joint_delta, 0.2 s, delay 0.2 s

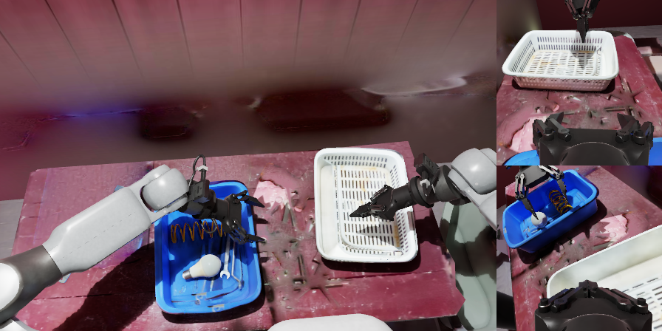R joints 103 29 -146 100 83 -26 -65, 406 -233 145, 2 68 -73, 87 -38 -32, 0. L joints 123 42 -89 -105 -74 17 44, 408 -7 140, -7 -75 -65, -100 8 1, 89. Camera 66 37 1094, 47 -2 -88, -8 -100 -2

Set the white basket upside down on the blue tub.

R506463420317470510373501 L581634456625473462482501
